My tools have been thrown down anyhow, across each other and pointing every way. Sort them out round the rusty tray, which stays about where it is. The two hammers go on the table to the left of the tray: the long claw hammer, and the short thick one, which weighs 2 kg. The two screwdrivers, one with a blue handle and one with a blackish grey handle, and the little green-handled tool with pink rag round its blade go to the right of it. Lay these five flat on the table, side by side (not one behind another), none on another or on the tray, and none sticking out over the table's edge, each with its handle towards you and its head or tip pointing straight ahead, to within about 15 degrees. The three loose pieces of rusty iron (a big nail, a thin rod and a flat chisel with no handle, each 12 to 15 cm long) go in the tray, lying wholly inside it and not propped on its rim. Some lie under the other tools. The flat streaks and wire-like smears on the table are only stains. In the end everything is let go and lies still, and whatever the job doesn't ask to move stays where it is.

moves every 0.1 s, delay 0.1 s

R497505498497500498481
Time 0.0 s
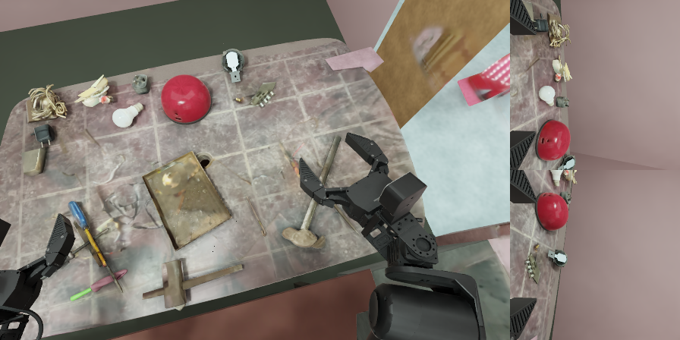C570 R533626313453526584588501548108e555654192 L397630280493527596600498508108e415659153

R494510495493500497481
R488513491490500494465
R484517489487501492473
R481520488488499492465
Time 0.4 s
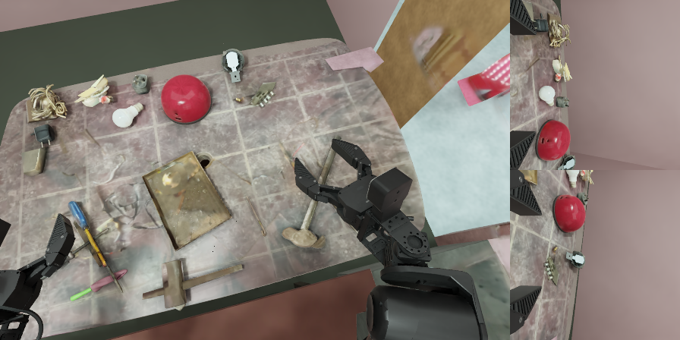C570 R531632310456540580588503547081e558653196 L397630280493527596600498508108e415659153

R487507494492499495475
R488512492488501494485e565463529
R491520489481503491477e573450541
R487526481476503489481e578437549
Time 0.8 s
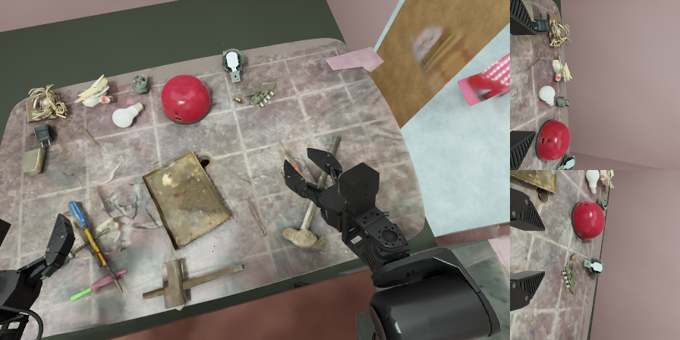C570 R524638308458550575588501548050e566649202 L397630280493527596600498508108e415659153

R485528473471504486486e584421554
R487534466466505484494e580410559
R495545460460508482500e565407564
R504554459456511479500e546410567
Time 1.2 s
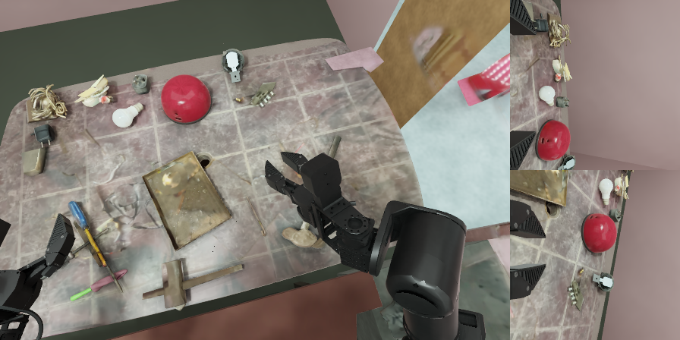C570 R512641306457559568585501553034e580637213 L397630280493527596600498508108e415659153

R512559461455512476500e526419566
R517560465458512474500e505436561
R515553472464509475500e487457552
R503541480472505480500e474476544
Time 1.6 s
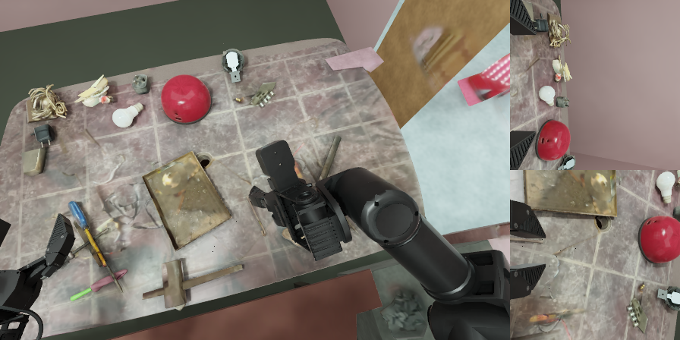C570 R508657294475589538589505546033e586618232 L397630280493527596600498508108e415659153

R489528487481501487500
R482523488483500490500
R486524491487500493500e478485523
R493521498493500495500
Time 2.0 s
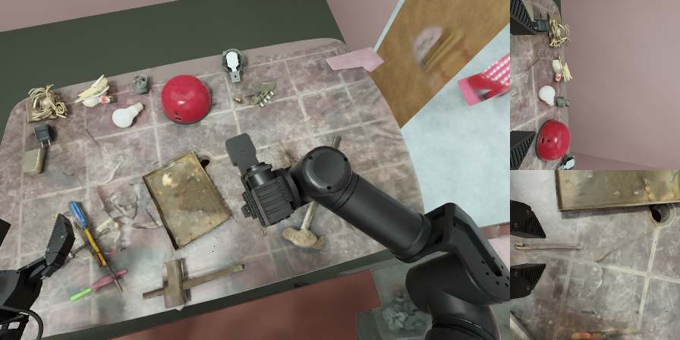C570 R504670287494599509591502542033e575612245 L397630280493527596600498508108e415659153

R496518497495500496500
R496515496496500497500
R497511497497500498500e496489508
R498510499e500484507
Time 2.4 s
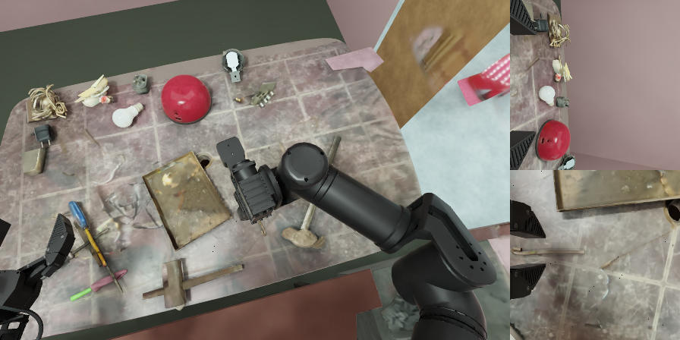C570 R502677286499600501591501542033e570611249 L397630280493527596600498508108e415659153

R503507504
R502507502
R501507500
R500508499e500489504
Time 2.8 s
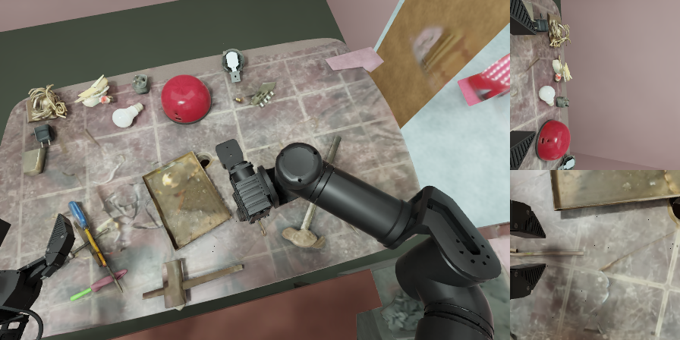C570 R502680286500600501591500542033e570607251 L397630280493527596600498508108e415659153

R500509499499500500500e500486505
R503503502
R502501502
hold
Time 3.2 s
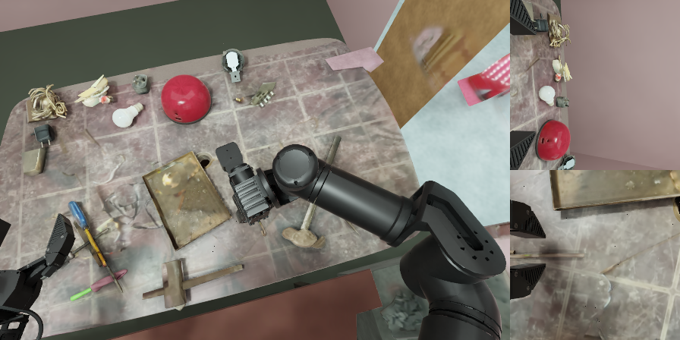C570 R501683285500600500591500542033e570605252 L397630280493527596600498508108e415659153

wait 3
R501507500
R502514500
R501515498
R500513498
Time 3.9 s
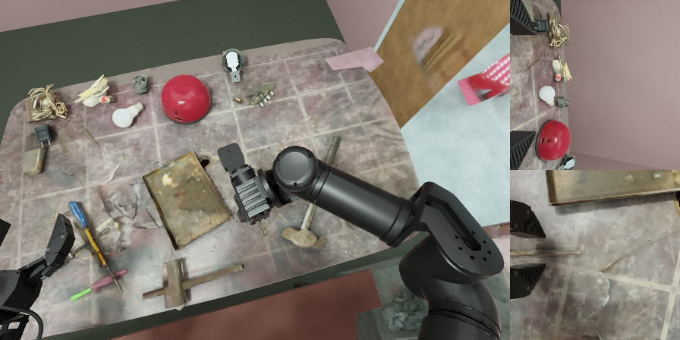C570 R502686286500600501591500542033e570605251 L397630280493527596600498508108e415659153

R499510498e498497502
R500508498e499495503
R502503501500500499491
R501501501500500500491
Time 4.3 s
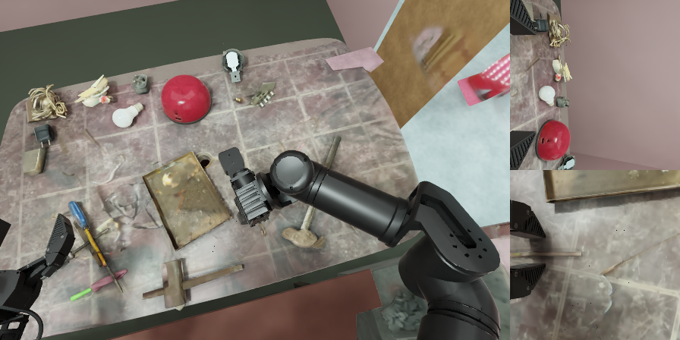C570 R502690286500600500591500542032e569605252 L397630280493527596600498508108e415659153

R499500500500500500469
R500500500500500500473
R499500500500500500484
R499500499500500500490
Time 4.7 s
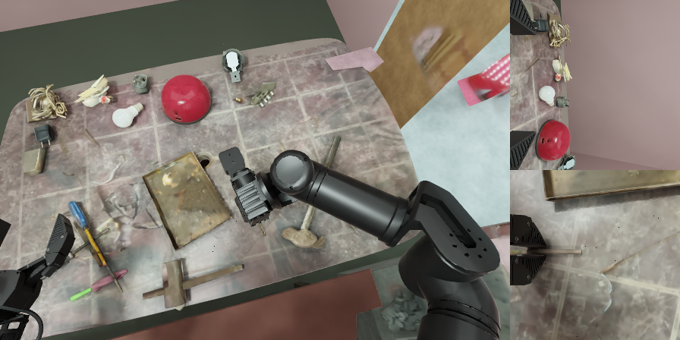C570 R502690286500600500591500542011e569605252 L397630280493527596600498508108e415659153

R499500499500500500490
R500500499500500500490
R500490500
R500480500
R500469502
R499462502
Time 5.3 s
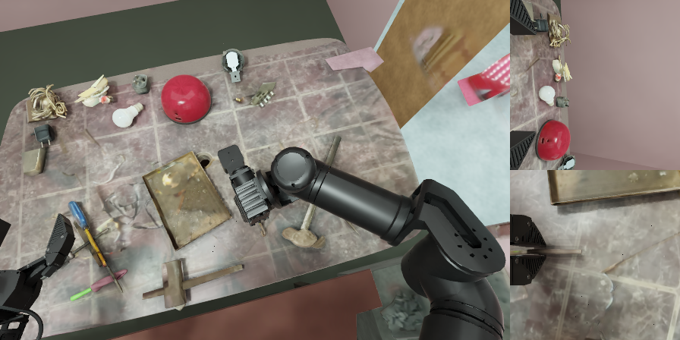C570 R502685285500600499591500542011e570603252 L397630280493527596600498508108e415659153

R499467503e504477504
R499474503e503477504
R502486503
R501495502
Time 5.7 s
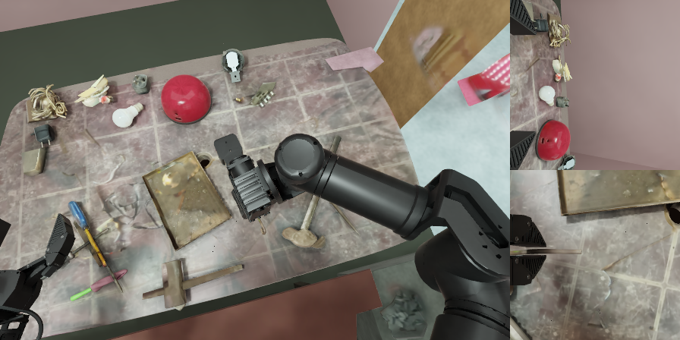C570 R502673286500600500591500542011e571596253 L397630280493527596600498508108e415659153

hold
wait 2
R490499501
R479500501500499500490
R468500500
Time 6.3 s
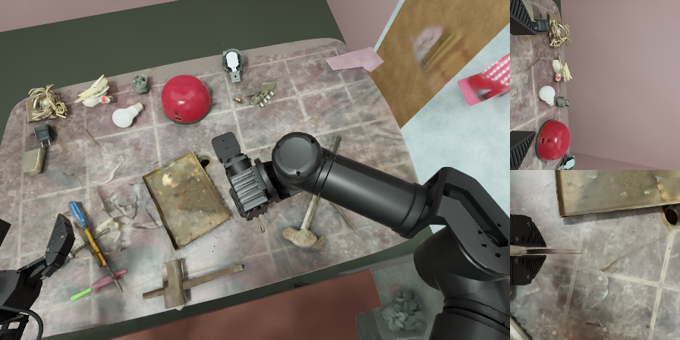C570 R499672286500600500591500542011e569595255 L397630280493527596600498508108e415659153

R465500501500498500490e470492514
R464500501e469489513
R466498504501498499490
R465499502500497500490
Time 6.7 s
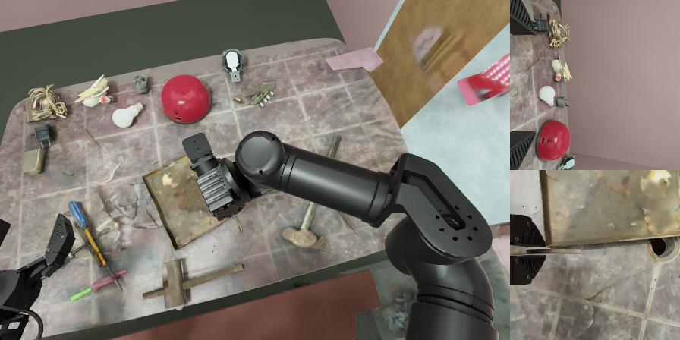C570 R485672286500600500590500544011e558593259 L397630280493527596600498508108e415659153

R463500501
R475500501
R475500501500498500490e474491505
R469500503e467490504
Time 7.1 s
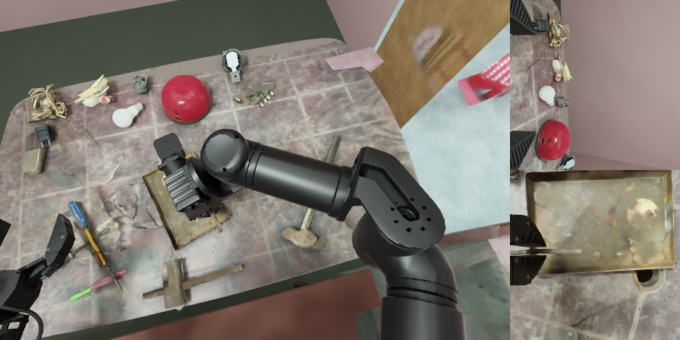C570 R473672286499600500588501547011e546593262 L397630280493527596600498508108e415659153

R464498502501498499490
R476500501
R475501501500498500490
R469502502
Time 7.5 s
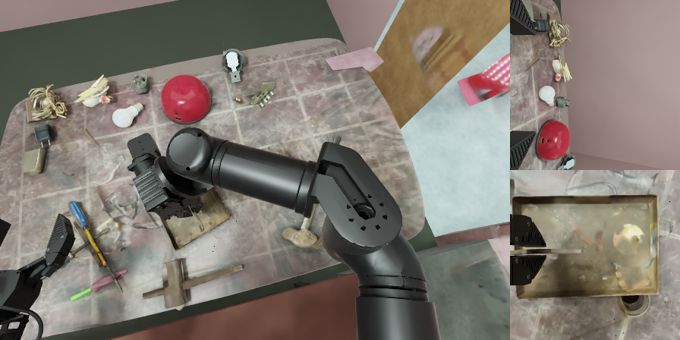C570 R461672287500600500587500549011e533591262 L397630280493527596600498508108e415659153

R462502501500498500490
R476501501
R486512501
R490521502
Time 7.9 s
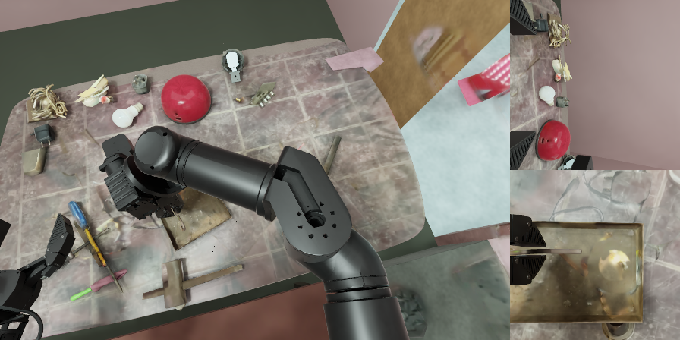C570 R449673287500600500586500551011e520591261 L397630280493527596600498508108e415659153

R490523499500499500490
R494513499
R499511499
R500513500
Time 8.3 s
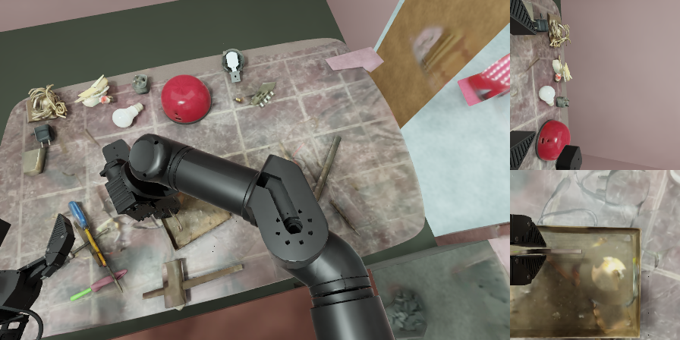C570 R446680288500600500586500551011e515594259 L397630280493527596600498508108e415659153

R501514499
R500511499
R500509499
R500506499
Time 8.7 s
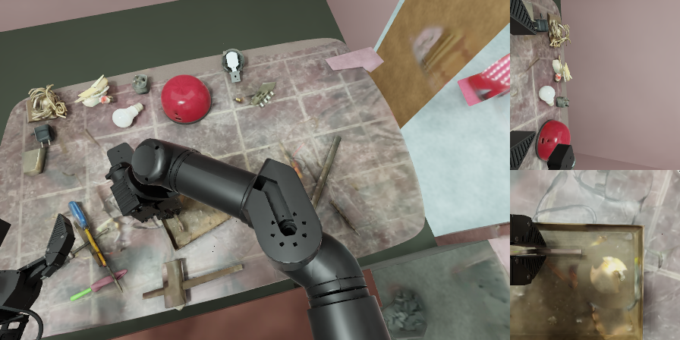C570 R446685288500600500586500551011e514596258 L397630280493527596600498508108e415659153

R501507499
R500508500
R500509499
R500506499
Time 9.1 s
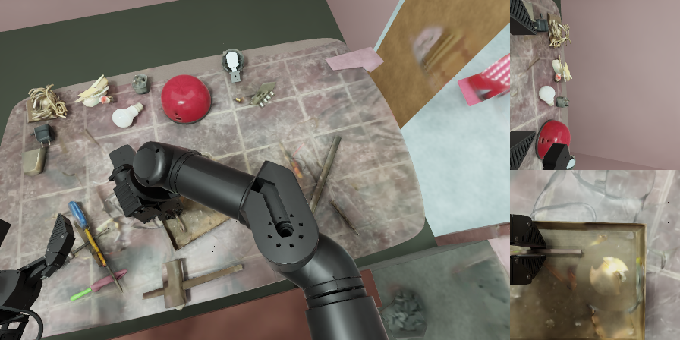C570 R446687288500600500586500551011e514597258 L397630280493527596600498508108e415659153

R500503499500500500515
R500501500500500500515
R500501500500500500512
R501501500500500500505
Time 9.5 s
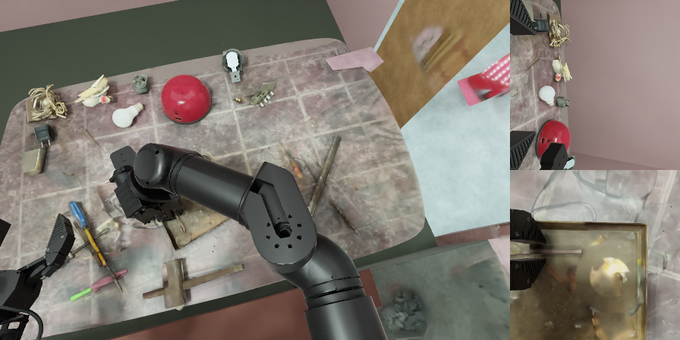C570 R446688287500600500586500551021e514597258 L397630280493527596600498508108e415659153

hold
Re498505498
Re498505498
hold
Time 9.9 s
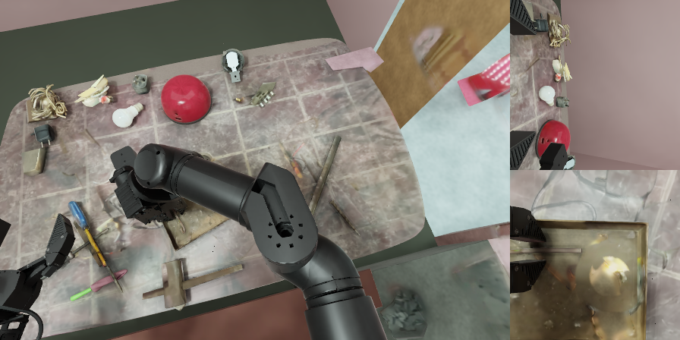C570 R446688287500600501586500551024e514598258 L397630280493527596600498508108e415659153

hold
hold
hold
hold
hold
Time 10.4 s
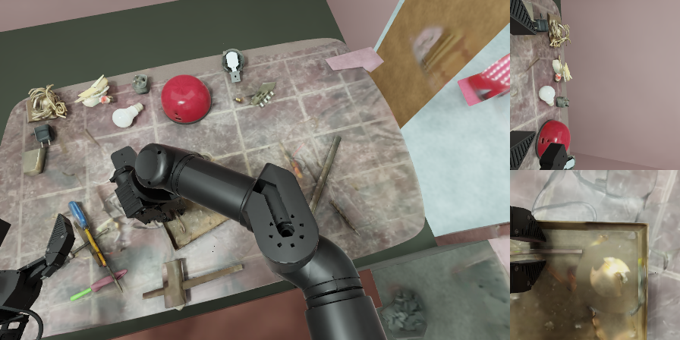C570 R446688287499600500586500551024e514598258 L397630280493527596600498508108e415659153

hold
R500490500
R500479500
R503466500500499500509
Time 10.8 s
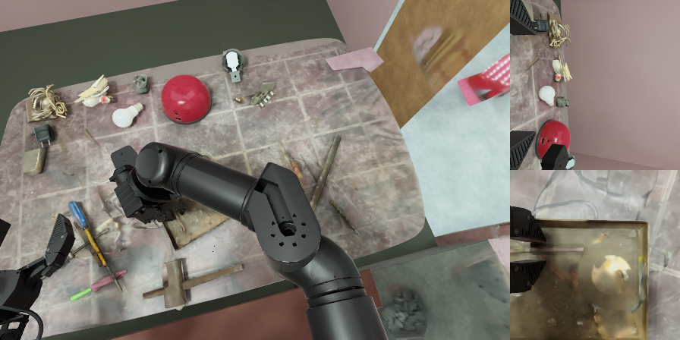C570 R447686287500600500586500551024e515598258 L397630280493527596600498508108e415659153

R509458500500499500509
R521472501500500501507
R530488500
R536496498
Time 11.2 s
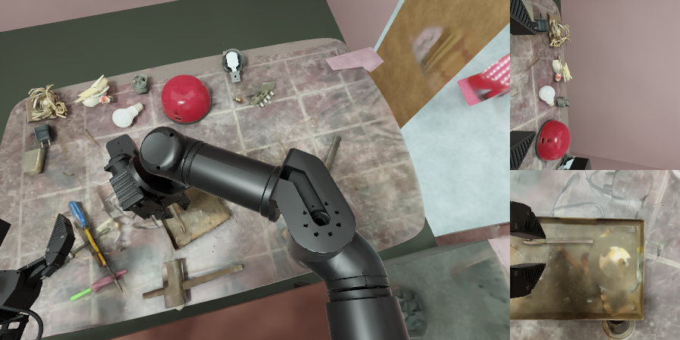C570 R453674287500600500586500551032e524593261 L397630280493527596600498508108e415659153

R520498497
R521500498500499500500
R529500497
R537500499
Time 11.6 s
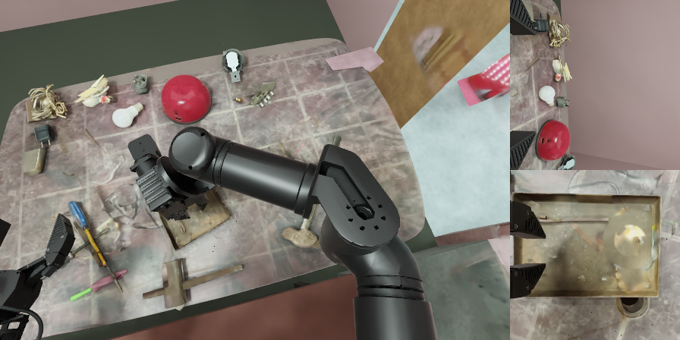C570 R465673287500600500586500552032e536593262 L397630280493527596600498508108e415659153

R523500498e523492500
R522500498e522491499
R530499498500498500500
R537500499
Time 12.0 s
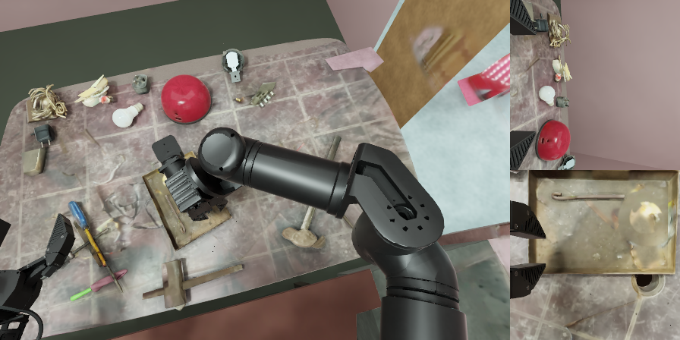C570 R476673286500600500585500552032e547591262 L397630280493527596600498508108e415659153

R524500499
R523500499
R529500497
R536500498
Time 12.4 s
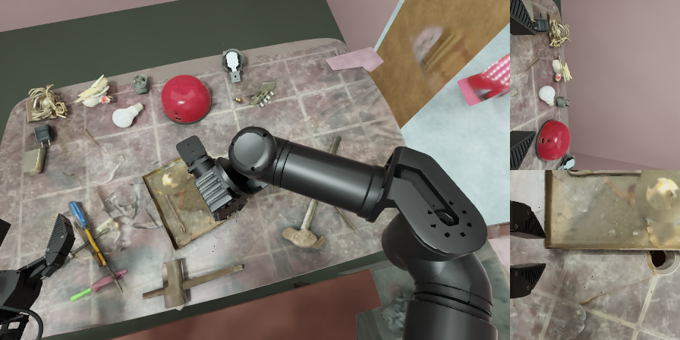C570 R488673286500600500585500553032e558590260 L397630280493527596600498508108e415659153

R523500498
R522500498
R529500497
R536501498500499500500
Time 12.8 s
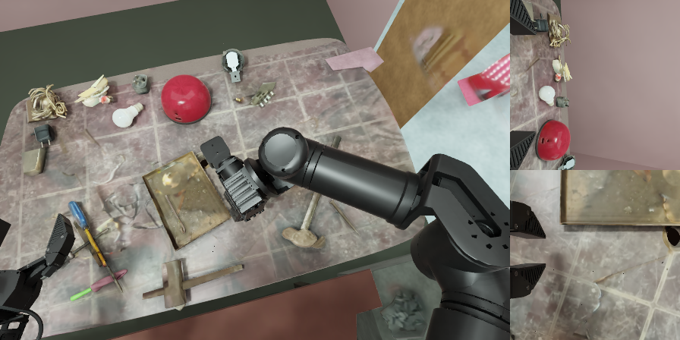C570 R500674286500600500585500553032e568590256 L397630280493527596600498508108e415659153

R523500499
R522500498
R529500497
R536500498
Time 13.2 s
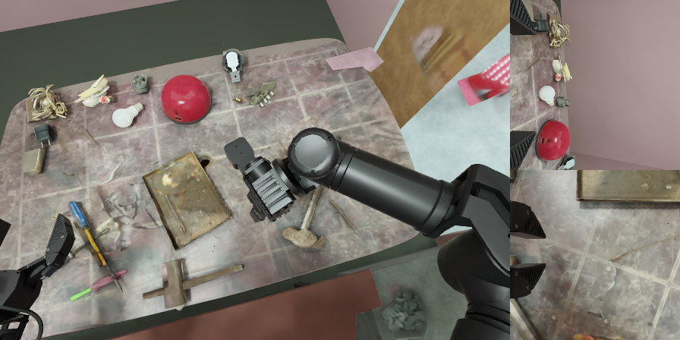C570 R512674285500600500584500554032e576589252 L397630280493527596600498508108e415659153

R522500499
R522500499
R529500497
R537500498500499500500
